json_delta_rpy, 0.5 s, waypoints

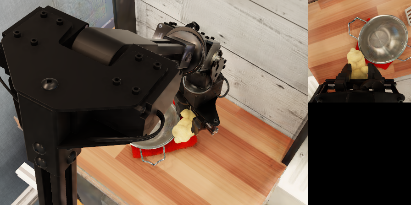R 276 28 62, 1 -1 -100, 33 94 0, 30. Camera -7 -111 618, 42 31 -86, 59 -80 0

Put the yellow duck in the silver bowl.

{"arm": {"position": {"x": -20.9, "y": 49.6, "z": 10.4}, "rotation": {"roll": 0.1, "pitch": -0.4, "yaw": 5.0}, "grip": 0.45}}
